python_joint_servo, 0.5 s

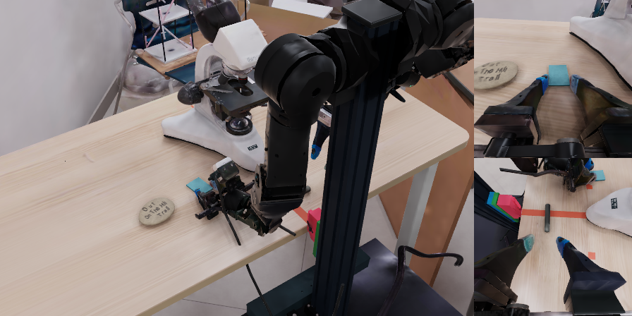R joints 24 52 -73 78 6 37 16, 171 -92 71, -4 71 -70, 100 5 0, 40. L joints -7 0 26 23 -31 13 -50, 299 137 12, 96 12 -27, 12 -99 0, 37. Camera -564 646 953, 63 -43 -65, -57 -82 0
right.servo_j([0.419, 0.914, -1.269, 1.356, 0.100, 0.645, 0.280])
right.gripper.move(0.040)
left.servo_j([-0.115, -0.002, 0.452, 0.407, -0.536, 0.229, -0.868])
left.gripper.move(0.037)

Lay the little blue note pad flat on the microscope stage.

left.servo_j([0.006, -0.066, 0.468, 0.706, -0.517, 0.320, -0.703])
left.gripper.move(0.000)
